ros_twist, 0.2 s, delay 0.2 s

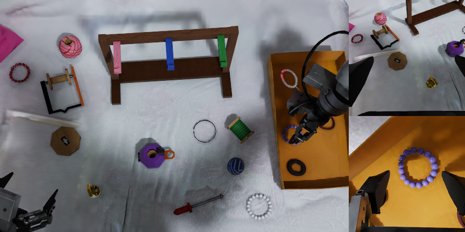R 521 -257 29, -13 22 -97, 85 -48 -22, 67. L 304 332 278, 80 -21 -57, -29 -96 -4, 98. Camera 146 40 1229, 32 2 -95, 7 -100 0

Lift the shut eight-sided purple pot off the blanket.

right_twist: {linear: {x: -0.001, y: 0.011, z: 0.182}, angular: {x: 0.04, y: -0.02, z: -0.01}}
right_gripper: {position: 0.086}
left_twist: {linear: {x: 0.000, y: 0.000, z: 0.000}, angular: {x: 0.00, y: 0.00, z: 0.00}}
left_gripper: {position: 0.098}
